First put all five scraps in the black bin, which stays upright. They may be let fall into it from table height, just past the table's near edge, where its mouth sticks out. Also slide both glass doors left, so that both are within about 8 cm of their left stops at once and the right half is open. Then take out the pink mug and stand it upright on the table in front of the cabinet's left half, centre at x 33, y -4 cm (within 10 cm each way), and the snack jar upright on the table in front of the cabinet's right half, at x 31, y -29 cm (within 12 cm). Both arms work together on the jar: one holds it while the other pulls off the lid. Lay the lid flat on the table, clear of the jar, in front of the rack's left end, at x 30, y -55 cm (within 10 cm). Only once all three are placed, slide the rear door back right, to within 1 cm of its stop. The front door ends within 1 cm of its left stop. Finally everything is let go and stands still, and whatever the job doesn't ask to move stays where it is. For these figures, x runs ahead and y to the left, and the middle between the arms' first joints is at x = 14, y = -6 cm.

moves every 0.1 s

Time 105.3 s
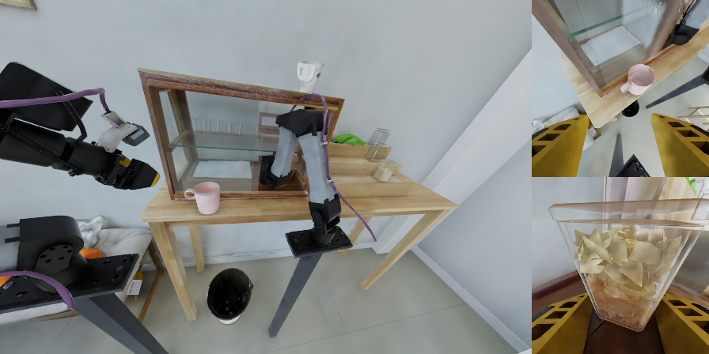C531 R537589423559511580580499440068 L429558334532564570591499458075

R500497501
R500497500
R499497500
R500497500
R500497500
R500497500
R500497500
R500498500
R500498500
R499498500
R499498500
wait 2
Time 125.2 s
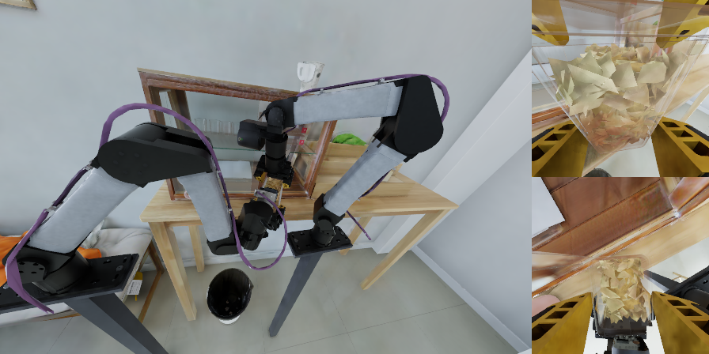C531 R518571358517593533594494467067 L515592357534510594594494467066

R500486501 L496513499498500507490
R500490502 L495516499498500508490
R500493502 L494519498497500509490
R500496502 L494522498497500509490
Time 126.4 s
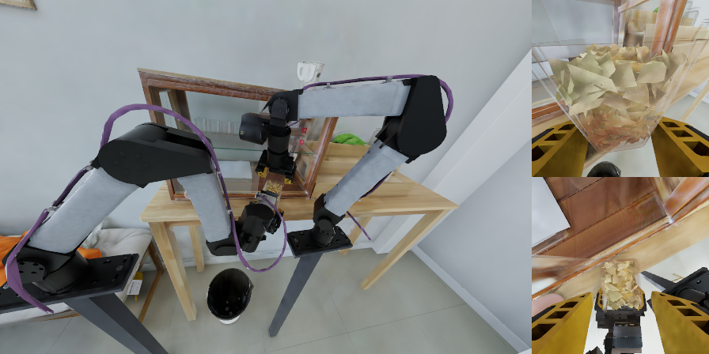C531 R519567359517592535594496467067 L514596357533515593594501466066

R496503500
R497502499
R498502499
R499501499
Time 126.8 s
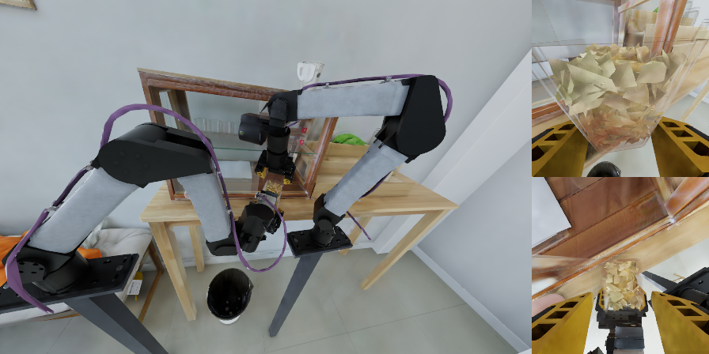C531 R518567359516592535594496467067 L514596357533515593594501466066

hold
R508500499497493499500 L500499500500500499528
R517500499494487498500 L500499500500500499528
R541498503494484499500 L500499500500500499524
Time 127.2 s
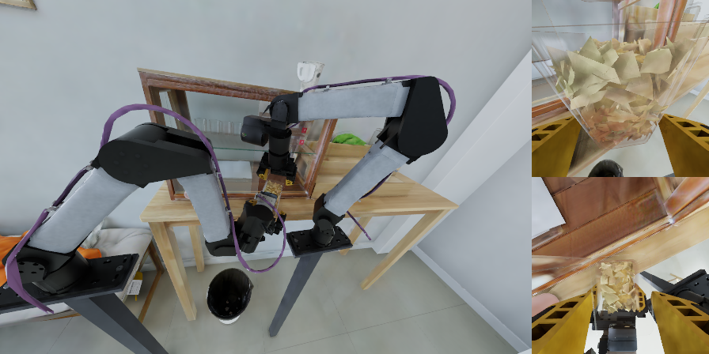C531 R520569359517593533595493470067 L513597357533516593594502466092

R560493506495483501500 L503495501501500497500
R573492507501488502500 L499494495501499496500
R575494505506492501500 L495494488500498495500
R571498505510500497500 L488492478498498497500
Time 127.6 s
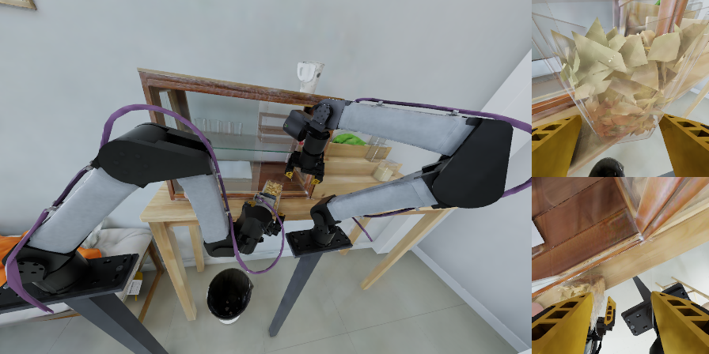C531 R542567363512593535595500469067 L512599356533517593594503466092

R565500508514508496500 L484486469495498497500
R557504519515515496500 L478471466493499499500
R552508531516521497500 L473459468491498499500
R552517540519528502500 L469450474492498498500
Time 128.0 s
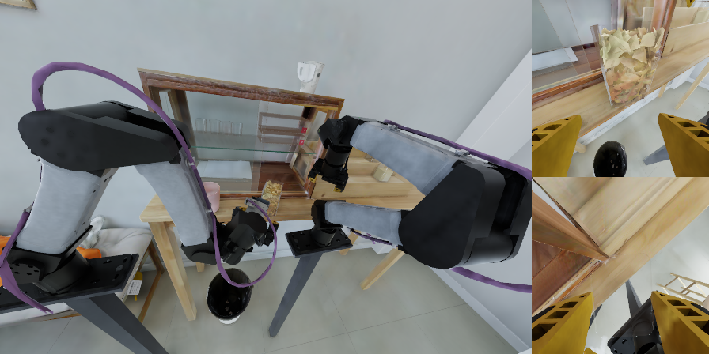C531 R568572364528588538580501440067 L505595344535527590593504463092

R555522545524534505500 L467452477492497499500
R553532539523537509500 L467463480493498501500
R549536534521536511500 L470470483494498503500
R536532527518529511500 L476478487496499502500
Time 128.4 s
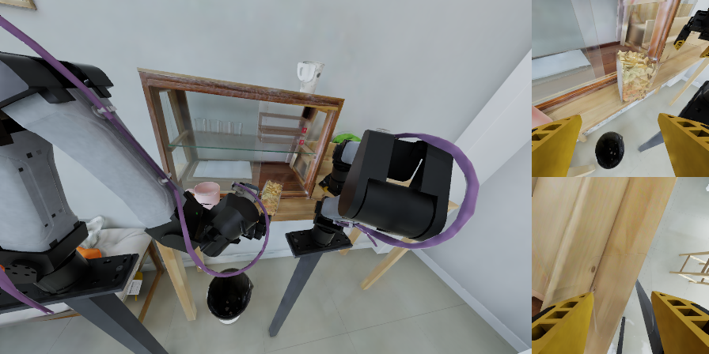C531 R582587367536588531550510414067 L497585339535533588593500463092

R527526522517524508500 L482482491497499501500
R517515521516515504500 L489487494
R513510520514510501500 L494488496
R508506515510505501500 L498488497
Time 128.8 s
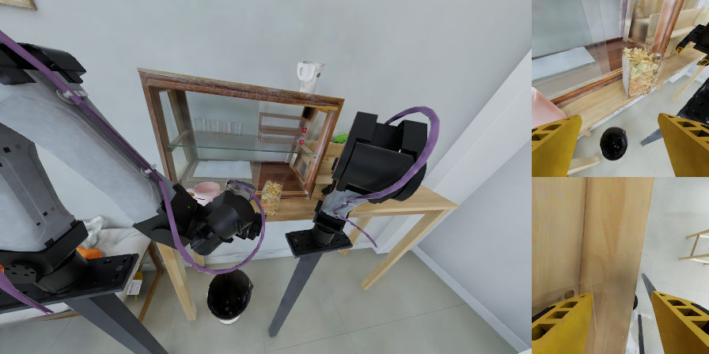C531 R587600367533591526528517406067 L493584337532537587593503464092

R504507510506502501500 L499486497501500497500
R503502508505501500500 L500485498501500496500
R503498508505501499500 L501484498501500496500
R503495509506500499500 L501486498501500496500
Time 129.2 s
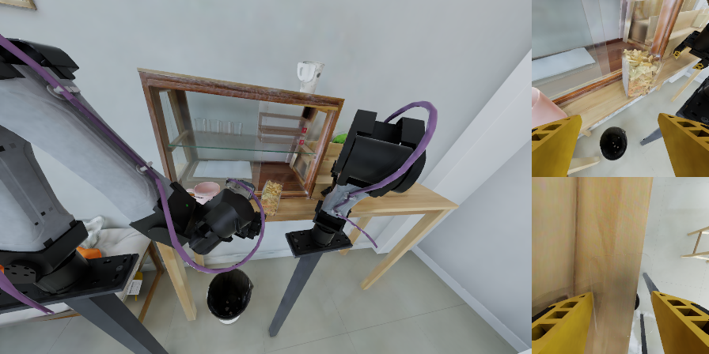C531 R587602367532591526526518405067 L493582337533537587593502464092

R503495508505500499500 L500491499501500497500
R503495508505500499500 L500496500
R503495508505500499500
R503496508505500499500
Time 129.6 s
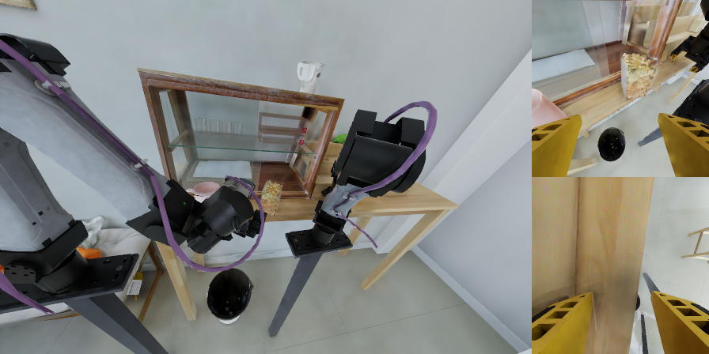C531 R587602367532591527526519405067 L493580336534536587593500463092

R502496507504500499500
R502496505503500499500
R501497504
R501498502 L500498501
